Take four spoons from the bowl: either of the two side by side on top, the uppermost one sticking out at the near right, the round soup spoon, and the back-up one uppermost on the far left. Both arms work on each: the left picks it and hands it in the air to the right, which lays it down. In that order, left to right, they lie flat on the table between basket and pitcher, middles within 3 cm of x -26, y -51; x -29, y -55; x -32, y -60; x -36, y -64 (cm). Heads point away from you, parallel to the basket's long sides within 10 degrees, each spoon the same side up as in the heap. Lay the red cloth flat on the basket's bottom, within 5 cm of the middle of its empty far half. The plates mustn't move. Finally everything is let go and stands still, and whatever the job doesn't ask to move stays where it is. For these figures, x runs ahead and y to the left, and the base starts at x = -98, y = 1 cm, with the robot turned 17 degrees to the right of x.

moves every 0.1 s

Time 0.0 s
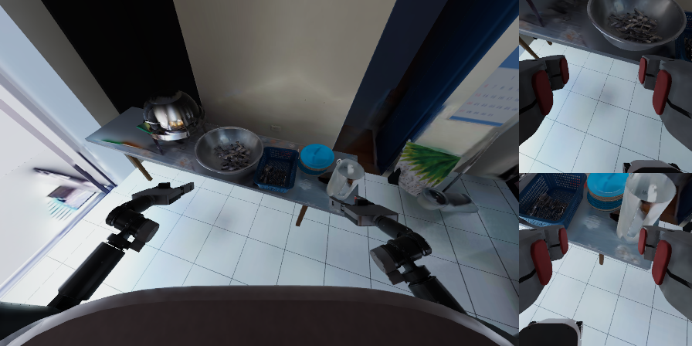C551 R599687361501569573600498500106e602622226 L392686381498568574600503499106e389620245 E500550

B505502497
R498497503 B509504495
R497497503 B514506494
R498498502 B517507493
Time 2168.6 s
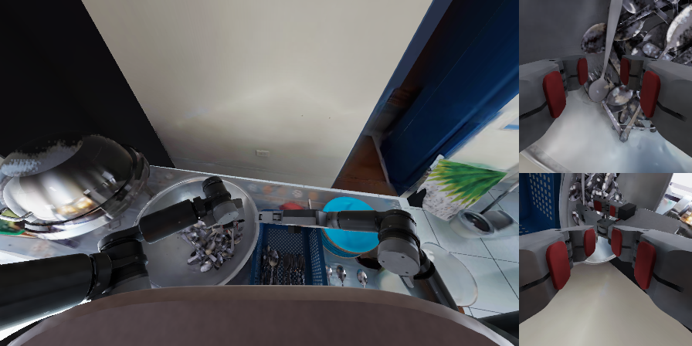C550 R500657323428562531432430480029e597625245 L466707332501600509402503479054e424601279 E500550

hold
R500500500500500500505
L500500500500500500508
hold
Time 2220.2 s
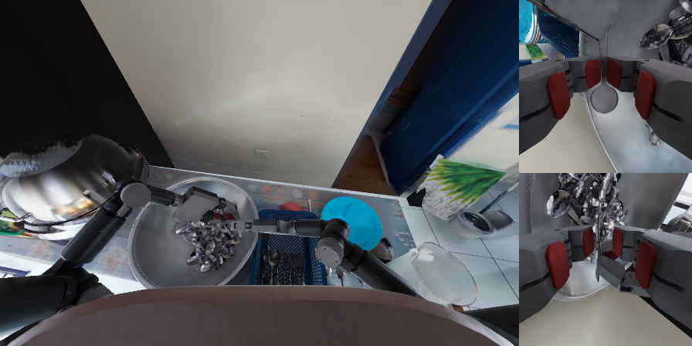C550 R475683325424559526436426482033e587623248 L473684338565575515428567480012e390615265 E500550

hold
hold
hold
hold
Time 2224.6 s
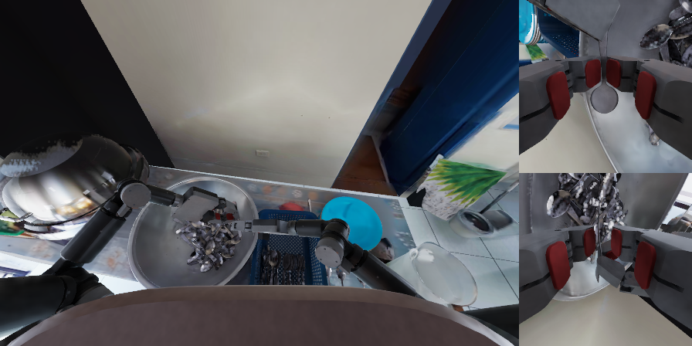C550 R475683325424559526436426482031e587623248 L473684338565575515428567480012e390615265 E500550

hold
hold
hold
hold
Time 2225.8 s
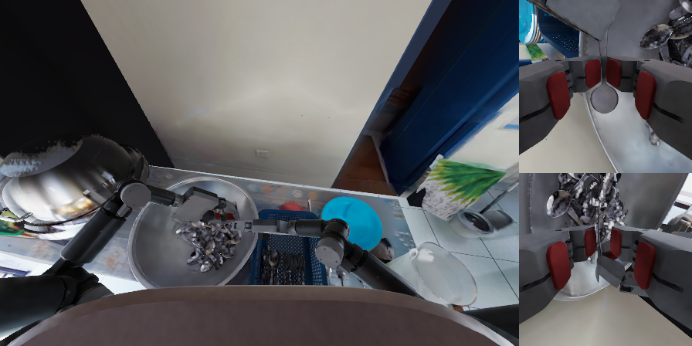C550 R475683325424559526436426482028e587623248 L473684338565575515428567480012e390615265 E500550

hold
hold
hold
hold
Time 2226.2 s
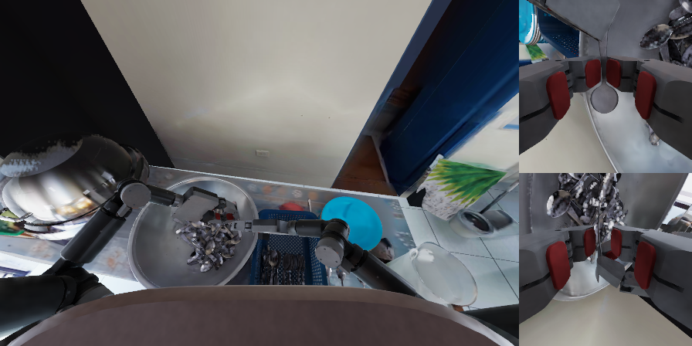C550 R475683325424559526436426482031e587623248 L473684338565575515428567480012e390615265 E500550

hold
hold
R501501500502499499500
R501502501503498499500
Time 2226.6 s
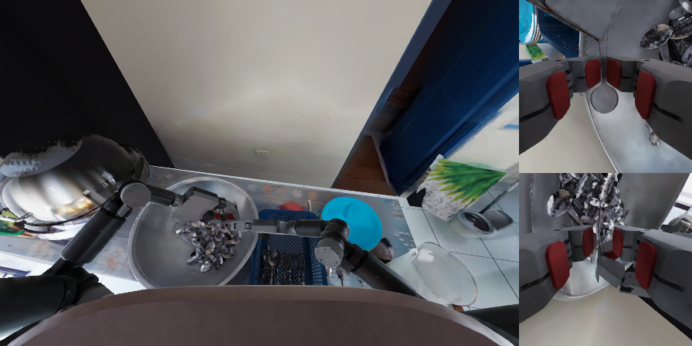C550 R475683325424560526435426481033e587623248 L473684338565575515428567480012e390615265 E500550

R501502501503497499495
R501502500
R501502500
R501502500500500500495
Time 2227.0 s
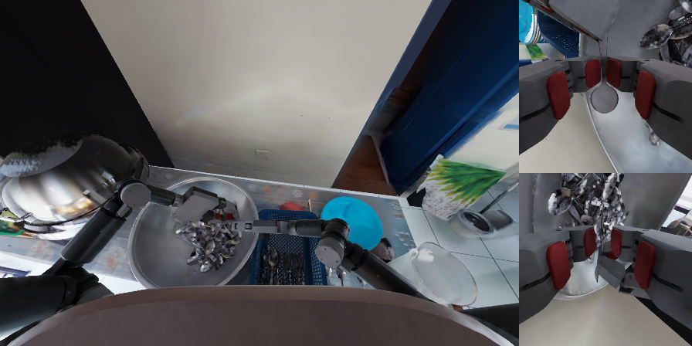C550 R475683326424559526435427477028e588623249 L473684338565575515428567480012e390615265 E500550

R501501501500500500491
hold
R500501500501500499506
hold
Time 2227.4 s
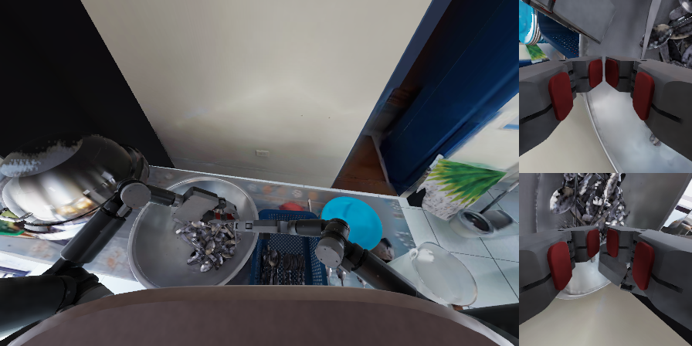C550 R475684326424560526435427477018e588623249 L473684338565575515428567480012e390615265 E500550

hold
hold
hold
hold
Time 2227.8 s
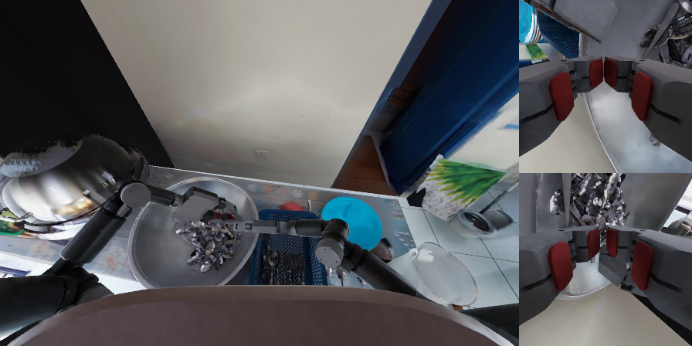C550 R475684326424560526435428477019e588623249 L473684338565575515428567480012e390615265 E500550

hold
hold
hold
hold
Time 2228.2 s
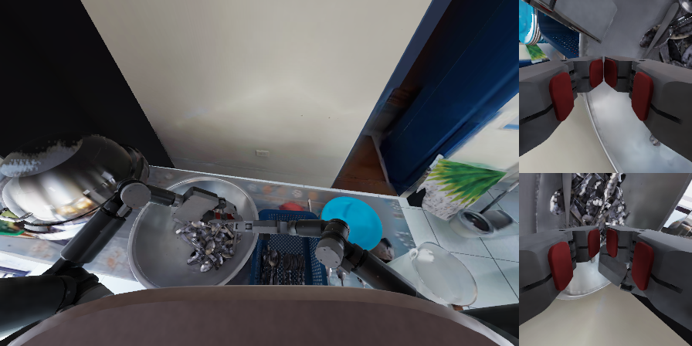C550 R475684326424560526435428477017e588623249 L473684338565575515428567480012e390615265 E500550

hold
hold
hold
hold
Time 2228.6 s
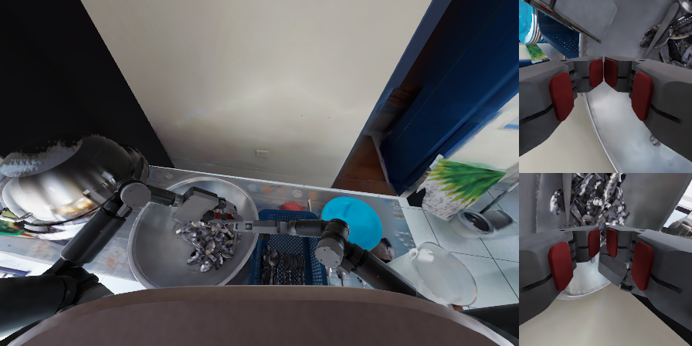C550 R475684326424560526435428477017e588623249 L473684338565575515428567480012e390615265 E500550

hold
hold
hold
hold
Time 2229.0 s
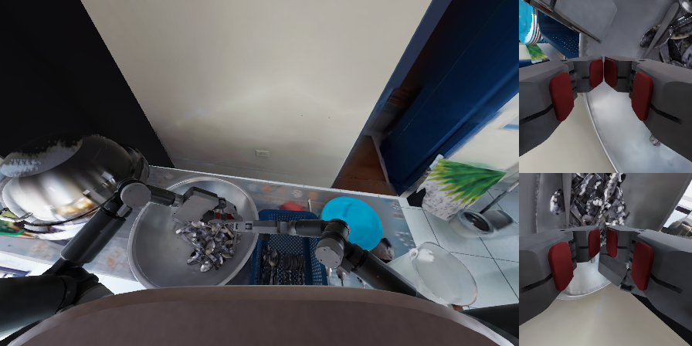C550 R475684326424560526435428477018e588623249 L473684338565575515428567480012e390615265 E500550

hold
hold
hold
hold
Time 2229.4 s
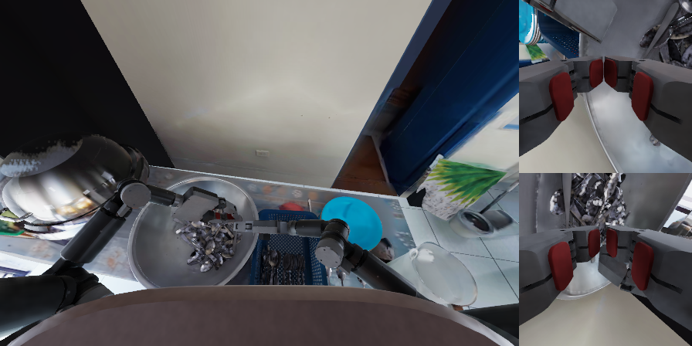C550 R475684326424560526435428477017e588623249 L473684338565575515428567480012e390615265 E500550

hold
hold
hold
hold
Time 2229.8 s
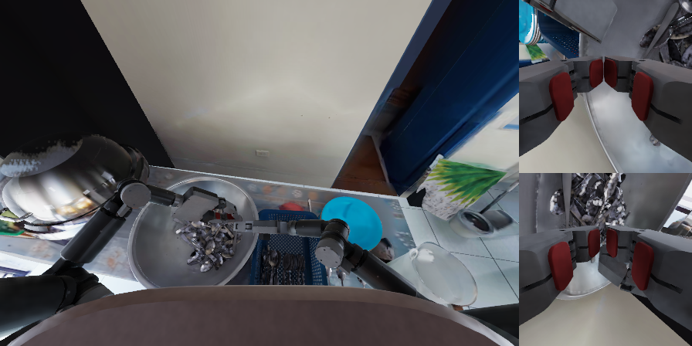C550 R475684326424560526435428477017e588623249 L473684338565575515428567480012e390615265 E500550

hold
hold
hold
hold
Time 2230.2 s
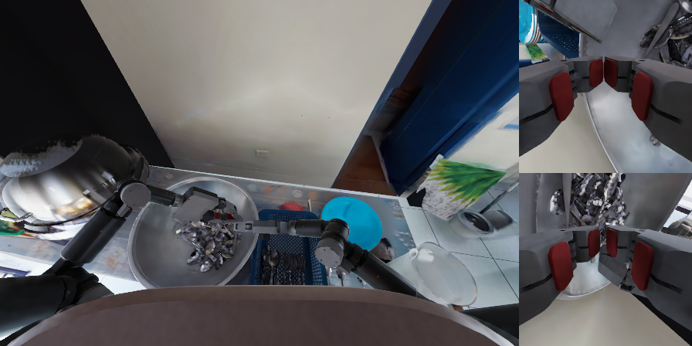C550 R475684326424560526435428477017e588623249 L473684338565575515428567480012e390615265 E500550

hold
hold
hold
hold
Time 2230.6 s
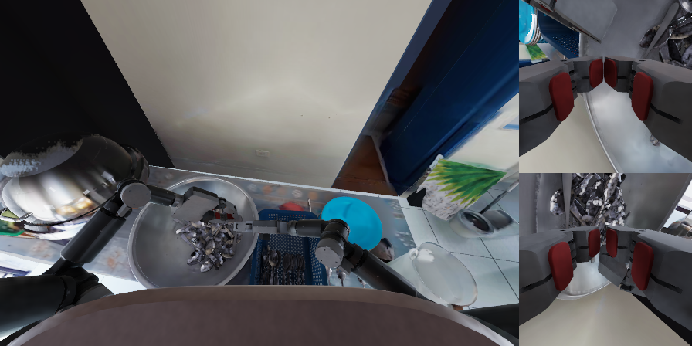C550 R475684326424560526435428477017e588623249 L473684338565575515428567480012e390615265 E500550

hold
hold
hold
hold
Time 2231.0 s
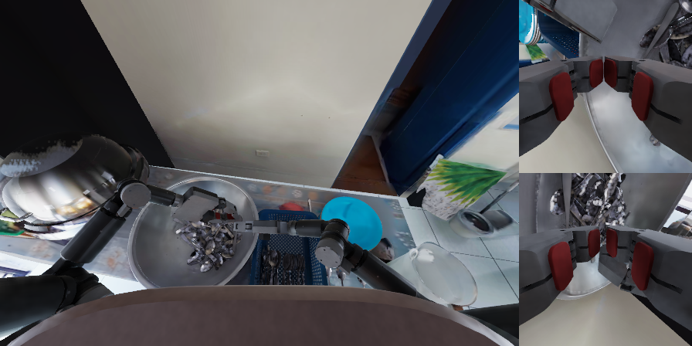C550 R475684326424560526435428477017e588623249 L473684338565575515428567480012e390615265 E500550

hold
hold
hold
hold
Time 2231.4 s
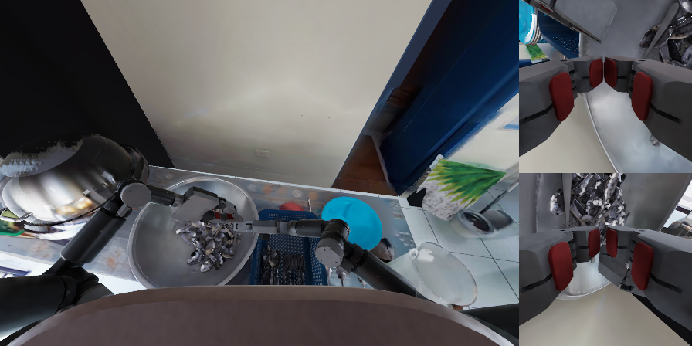C550 R475684326424560526435428477018e588623249 L473684338565575515428567480012e390615265 E500550

R500500500500500500494
hold
R500501500
hold
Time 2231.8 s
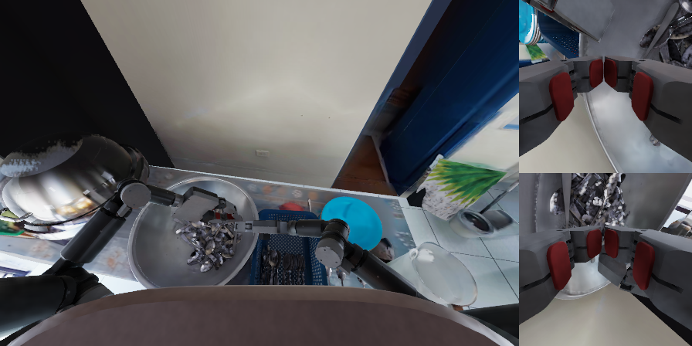C550 R475684326424560526435428477011e588623249 L473684338565575515428567480012e390615265 E500550

R499501501
hold
R499501500
R499501500
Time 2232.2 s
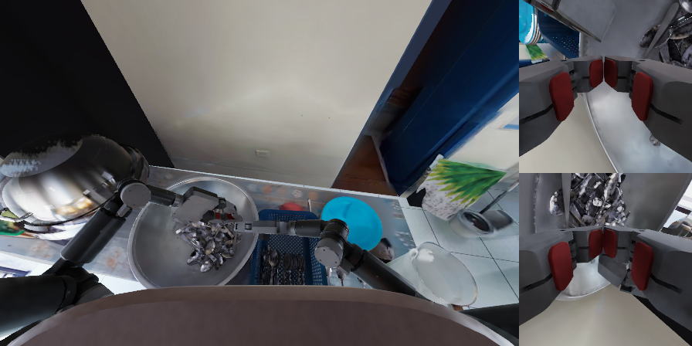C550 R475684326424560526435428477012e588623249 L473684338565575515428567480012e390615265 E500550

R499502500
R499502500
R499501501500500500496
hold
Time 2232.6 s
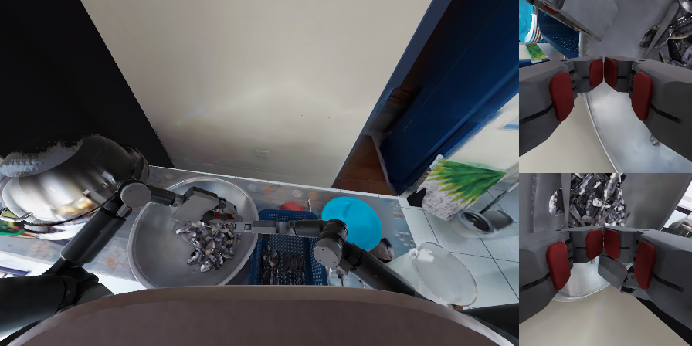C550 R474684326424560526435428477003e588623249 L473684338565575515428567480012e390615265 E500550

R499500500500500500507
R500500500500500500507
hold
R500501500500500500505
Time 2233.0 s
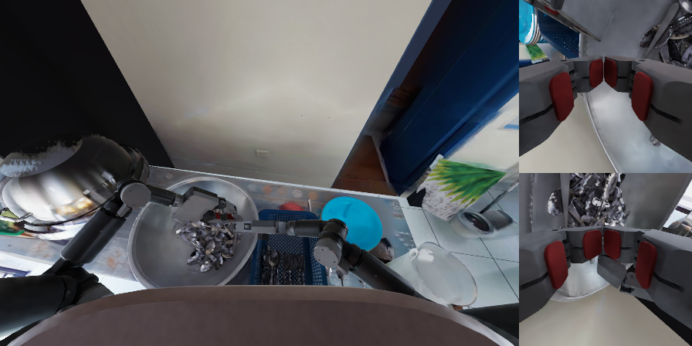C550 R474684326424560526435427477004e588623249 L473684338565575515428567480012e390615265 E500550

R500501500500500500506
hold
hold
R504497498499500500526
R508493497499500501526
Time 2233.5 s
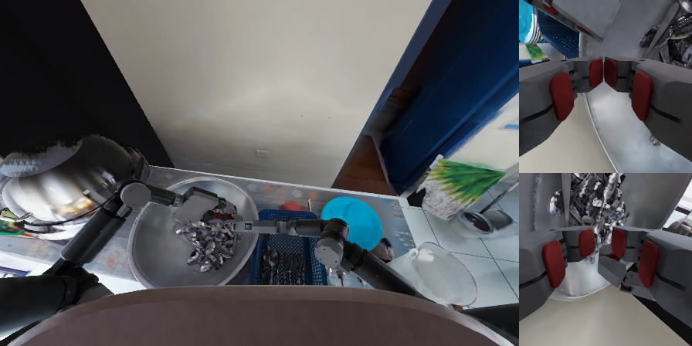C550 R475683325424560526435427478026e588623249 L473684338565575515428567480012e390615265 E500550

R510491497500500501507
R510492497499501500500
R510491497
R510491496499500501505
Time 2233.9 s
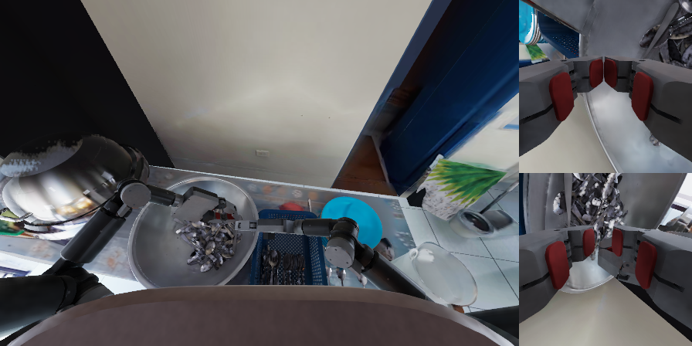C550 R480679324424560526436426479030e592624248 L473684338565575515428567480012e390615265 E500550

R510491496
R508494498
R507493498500501500507 L499502500501501501514
R508491497499501500505 L499504499501501503514
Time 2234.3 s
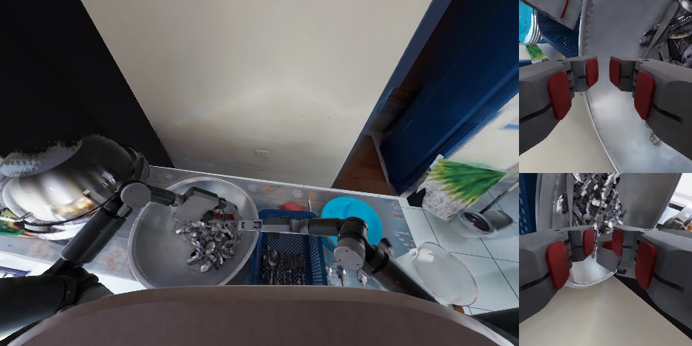C550 R483675323424559526436426480028e594625246 L472685338564575515427566480023e390615265 E500550

R508490497 L499505499501501504500
R509490497 L500505499501502503500
R509490497 L500505499501502503500
R508490497 L500505499501502504500
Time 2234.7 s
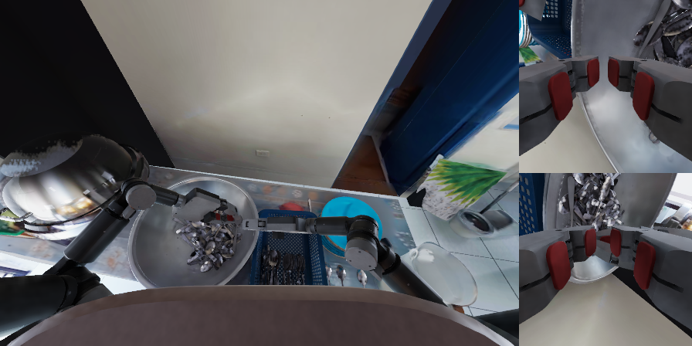C550 R487671322424560526436426481028e597625246 L472687337561578514424562483024e391615266 E500550

R508490497 L500504499501502504505
R507492498 L500503499501501503500
R506492498 L499504499501501503500
R507490498 L500505499501502503500
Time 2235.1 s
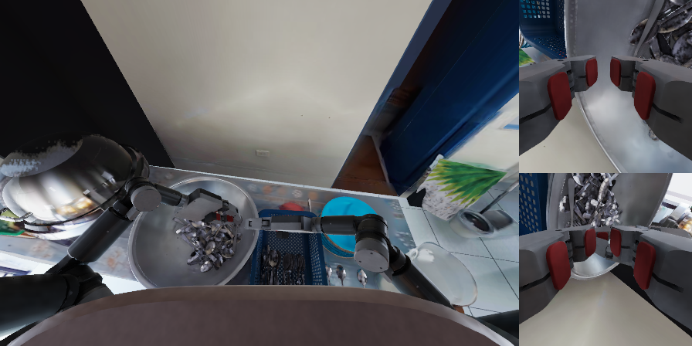C550 R490667321424560526436426481027e598625246 L472688337557581515420559485025e392615267 E500550

R507489498500501500505 L500505499501502503500
R508489497 L499505499501502503500
R507489497 L500504499500502503500
R507489498500500500505 L500504500501502504505
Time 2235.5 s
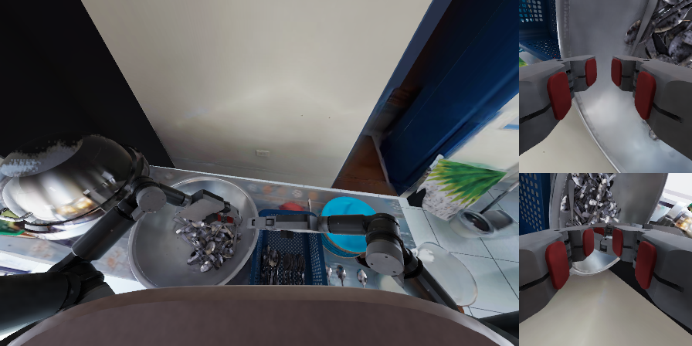C550 R493662319424560526435426481032e600625245 L472691337553584514417555489027e393614268 E500550

R507490498 L500504500501501504500
R506491498 L500504499501501503500
R503496499 L500507498501503504500
L499509498502504507500
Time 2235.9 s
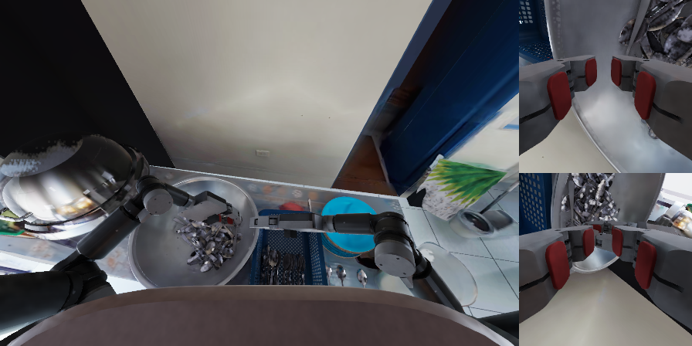C550 R495659319424560526435426481032e601625245 L471693336549586513414550491027e395614269 E500550

L499509499502503507500
L500507498502503505500
R500500500500500500506 L500507499502503505506
L500507499501502505500
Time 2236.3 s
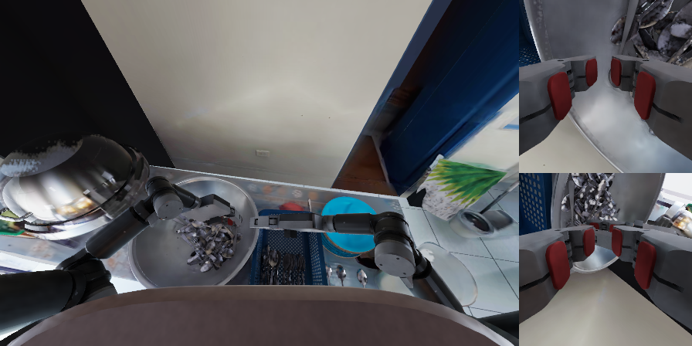C550 R495659319424560526435426481031e601625245 L471696336542590514409542497026e398614270 E500550

L500506498501502505500
R500500500500500500506 L500505499501502504500
L500505499501502504500
L499505499501502504500
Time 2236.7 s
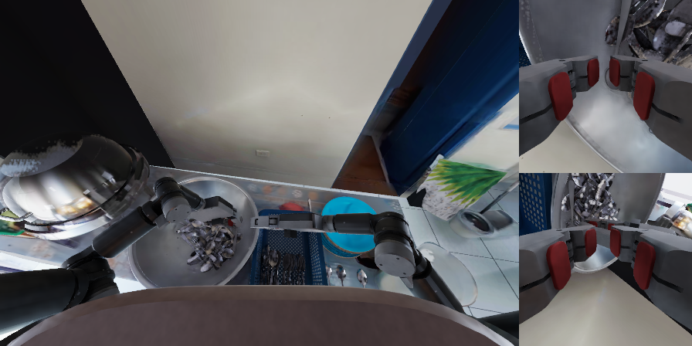C550 R495659319424560526435426481029e601625245 L470698335535592514406535501021e401613272 E500550

L500504499
L500503499501501502506
L500503500501501503500
L500503499
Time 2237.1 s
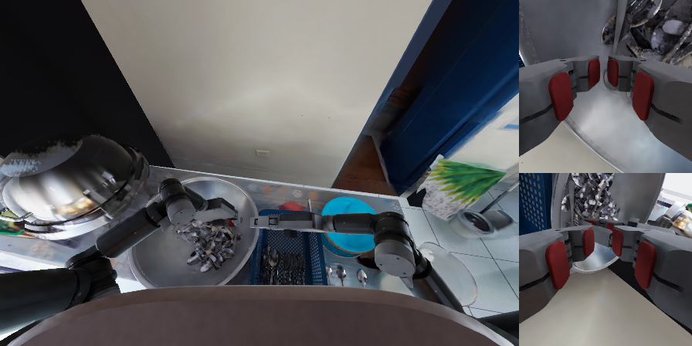C550 R495659319424560526435426481032e601625245 L470700335532594515405532503023e402613272 E500550

L500503499500501502505
L500503500500501502500
L500503500501501502500
Re505500502 L500503500
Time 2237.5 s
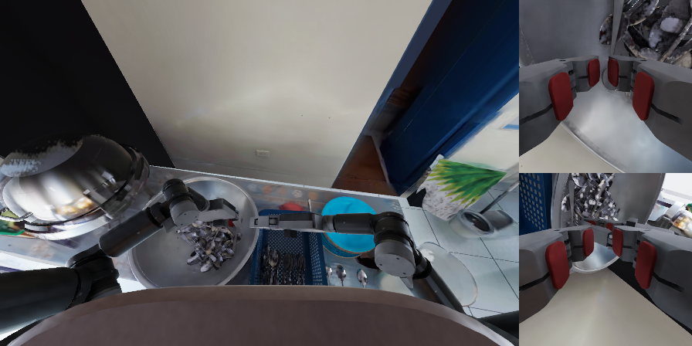C550 R495659319424560526435426481030e601625245 L470701336530594515404529505023e403612273 E500550

Re505500503 L500503499500501502505
L500502499
R500500500500500501505 L501502500501501502500
L500503500
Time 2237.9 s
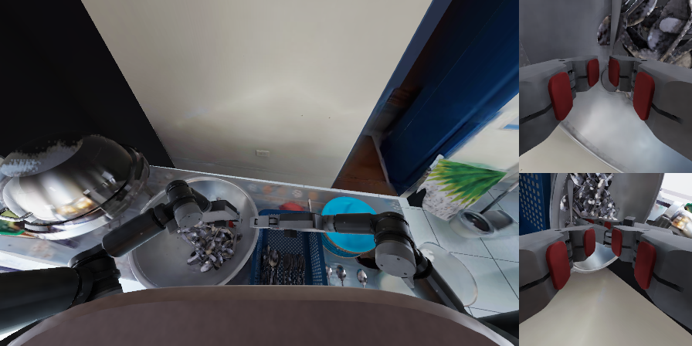C550 R495659319424559526436426481027e602625246 L470702335527595516404527506024e405612273 E500550

L500502499500501501500
R500501500500500500506 L499502499500501502500
L500503500e508502497
L501502500501501501505e506503496
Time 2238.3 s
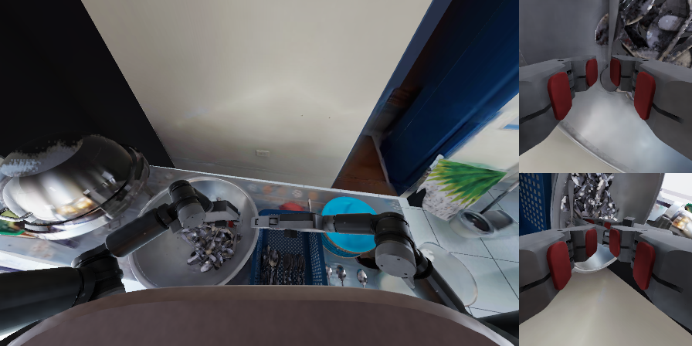C550 R495659319424559526436426481028e602625246 L470702335525595516403524508026e406612273 E500550

R500500500499500500506
hold
hold
L500500500500500500505
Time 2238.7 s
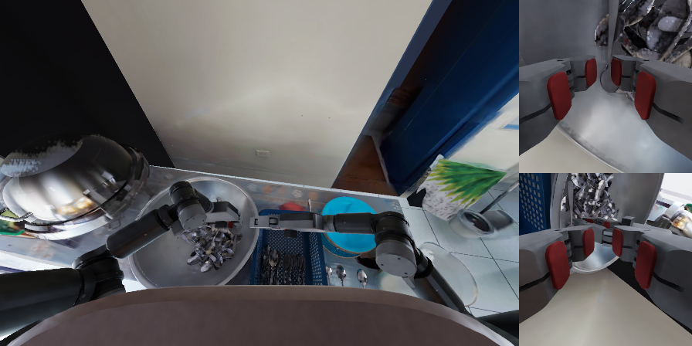C550 R495659319424559526436426482032e602625246 L470703335525596516403524508027e407612272 E500550

hold
hold
hold
hold
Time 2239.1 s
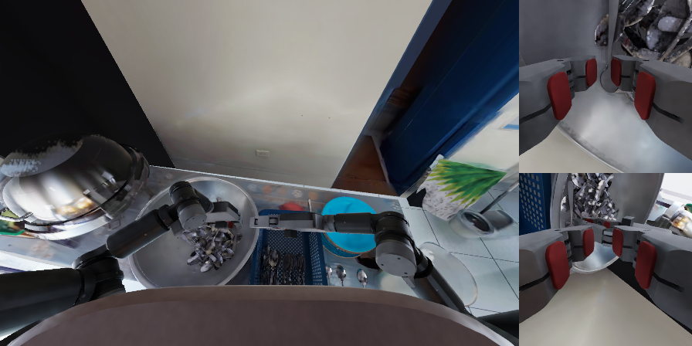C550 R495659319424559526436426482030e602625246 L470702335525596516403524508024e407612272 E500550

hold
hold
R500501500500500500505 L500500500500500500506
hold
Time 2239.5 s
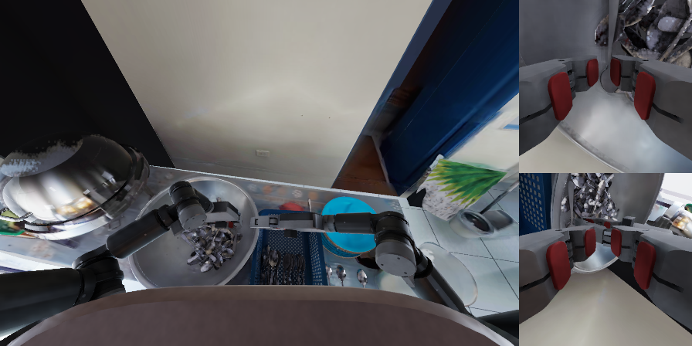C550 R495659319424560526436426482028e602625246 L470702335525596516403524508022e407612272 E500550

hold
R500500500500500500505 L500500500500500500505
hold
hold
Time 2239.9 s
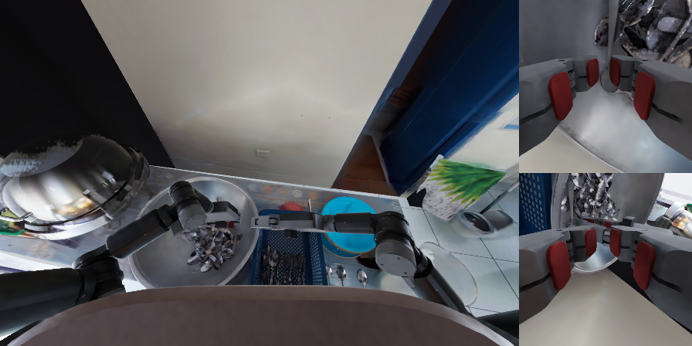C550 R495659319424560526436426482029e602625246 L470702335525596516403524508021e407612272 E500550

R500501500500500500506
L500501500500500500506
hold
R500500500500500500505
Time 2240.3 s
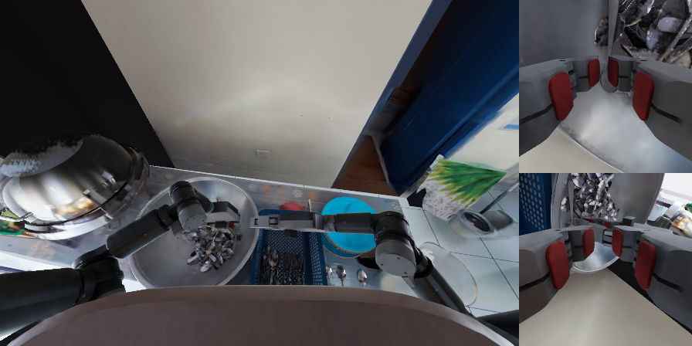C550 R495659319424560526436426482032e602625246 L470702335525596516403524508020e407612272 E500550

hold
hold
hold
hold
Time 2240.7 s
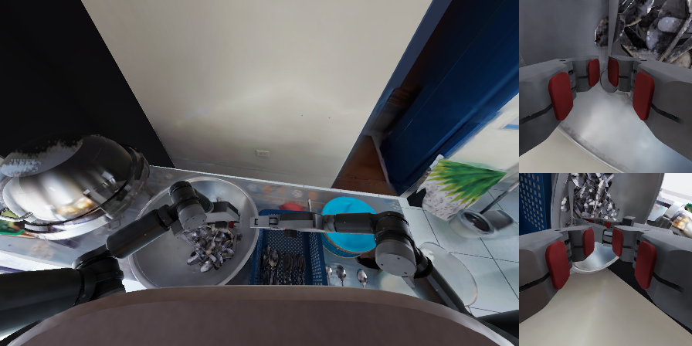C550 R495659319424560526436426482030e602625246 L470702335525596516403524508024e407612272 E500550

L500500500500500500506
hold
R500501500500500500507
hold
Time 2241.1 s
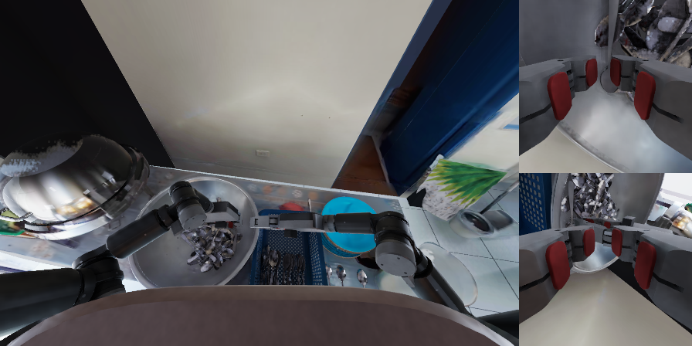C550 R495659319424560526436426482028e602625246 L470702335525596516403524508026e407612272 E500550

hold
R499500500500500500506
hold
L500501500500500500506
